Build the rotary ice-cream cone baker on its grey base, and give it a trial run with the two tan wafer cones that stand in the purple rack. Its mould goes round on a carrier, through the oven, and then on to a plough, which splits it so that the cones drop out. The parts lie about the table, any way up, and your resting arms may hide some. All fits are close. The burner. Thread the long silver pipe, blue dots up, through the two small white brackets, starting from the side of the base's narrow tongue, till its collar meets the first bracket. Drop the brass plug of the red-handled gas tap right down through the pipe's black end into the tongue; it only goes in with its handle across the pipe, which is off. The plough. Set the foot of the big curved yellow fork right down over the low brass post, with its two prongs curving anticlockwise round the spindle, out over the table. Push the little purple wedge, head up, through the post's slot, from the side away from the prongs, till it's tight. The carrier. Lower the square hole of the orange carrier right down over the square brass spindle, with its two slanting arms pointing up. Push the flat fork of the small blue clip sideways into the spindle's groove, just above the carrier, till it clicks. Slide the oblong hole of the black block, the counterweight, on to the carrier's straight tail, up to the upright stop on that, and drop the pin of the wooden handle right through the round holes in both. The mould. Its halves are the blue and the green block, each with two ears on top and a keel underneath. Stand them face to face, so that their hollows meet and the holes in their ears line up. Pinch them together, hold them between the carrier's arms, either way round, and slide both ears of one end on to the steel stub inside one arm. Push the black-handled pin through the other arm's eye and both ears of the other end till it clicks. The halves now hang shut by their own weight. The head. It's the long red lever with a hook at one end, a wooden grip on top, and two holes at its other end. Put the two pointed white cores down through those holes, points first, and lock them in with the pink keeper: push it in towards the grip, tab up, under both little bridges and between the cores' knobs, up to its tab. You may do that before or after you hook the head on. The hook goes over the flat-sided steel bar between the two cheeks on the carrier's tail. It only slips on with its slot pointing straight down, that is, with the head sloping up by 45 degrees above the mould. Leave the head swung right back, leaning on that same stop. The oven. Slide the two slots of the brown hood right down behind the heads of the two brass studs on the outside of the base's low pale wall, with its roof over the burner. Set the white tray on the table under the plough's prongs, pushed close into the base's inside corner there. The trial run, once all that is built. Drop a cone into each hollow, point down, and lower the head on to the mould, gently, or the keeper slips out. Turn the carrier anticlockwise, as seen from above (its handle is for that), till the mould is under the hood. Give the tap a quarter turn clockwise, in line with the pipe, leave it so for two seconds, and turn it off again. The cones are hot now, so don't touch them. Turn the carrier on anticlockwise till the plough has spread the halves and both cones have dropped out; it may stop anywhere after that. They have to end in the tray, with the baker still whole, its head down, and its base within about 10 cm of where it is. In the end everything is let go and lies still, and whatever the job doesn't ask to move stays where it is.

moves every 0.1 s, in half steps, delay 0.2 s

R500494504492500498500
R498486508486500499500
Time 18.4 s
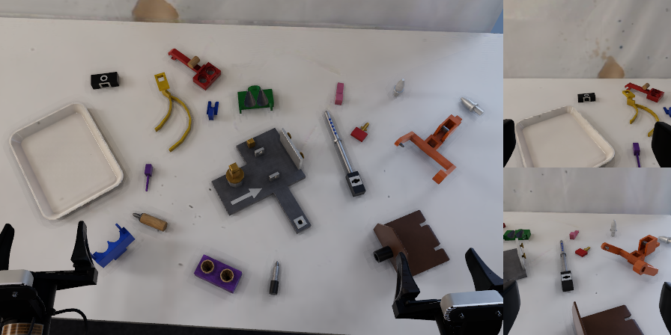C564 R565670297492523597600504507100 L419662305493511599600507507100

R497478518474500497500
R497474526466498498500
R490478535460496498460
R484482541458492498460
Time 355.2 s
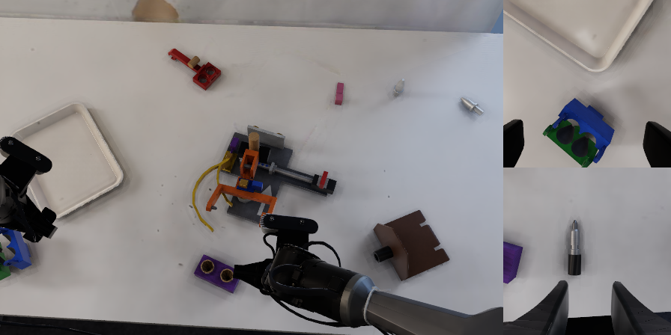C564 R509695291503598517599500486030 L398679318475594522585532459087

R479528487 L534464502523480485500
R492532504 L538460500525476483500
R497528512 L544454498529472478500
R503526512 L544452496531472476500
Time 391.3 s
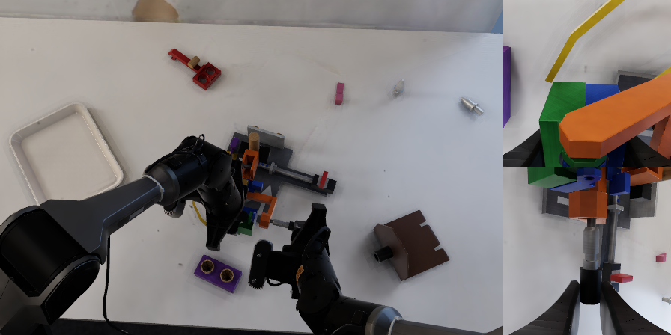C564 R515691313492569572519430569014 L487703321516599493524503597040

hold
hold
R500502500498500500490
R498502500
R494500500
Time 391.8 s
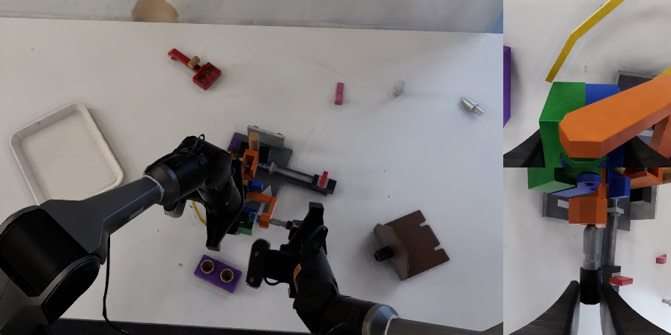C564 R514691313492569572518430569014 L487703321516599493524503597040

R494500500496500498490
R494502500
R496504500
R496506500
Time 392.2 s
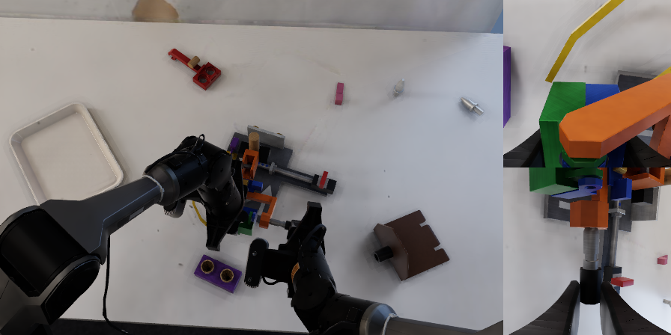C564 R514691313493570571518431570014 L487703321516599493524503597040

R496506500
R496504500
R494500502
R494500502
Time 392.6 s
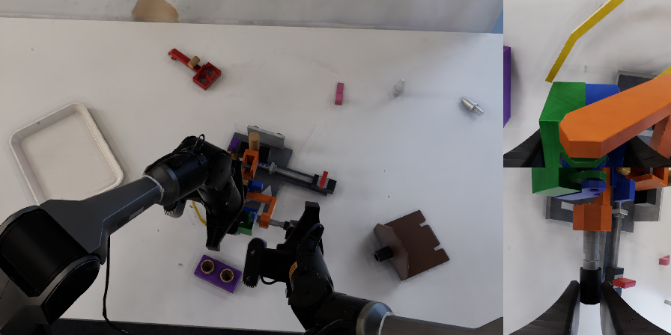C564 R513692313493571570518431571014 L487703321516599493524503597040

R496500500
R496502500
hold
hold
R494502502
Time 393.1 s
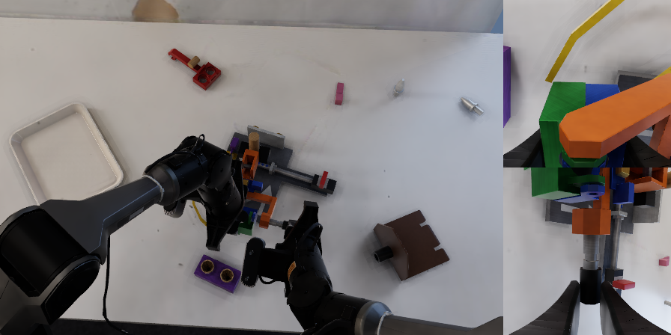C564 R513691314493571570518431571014 L487703321516599493524503597040

R488500503
R484500503 L498500500
R486500503
R484500505
R486500505 L498498500
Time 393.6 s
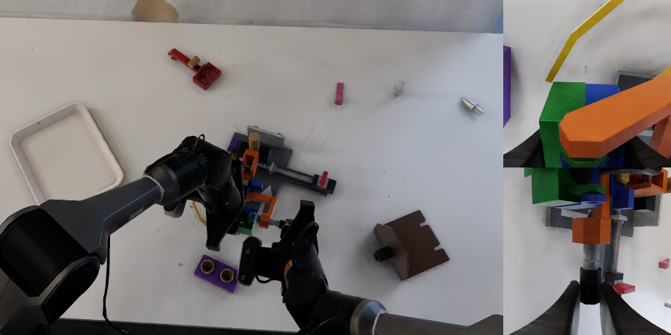C564 R511692314493571570518432571014 L487703321516599493524503597040

R488500505
R490500505
R486500505
R482500505
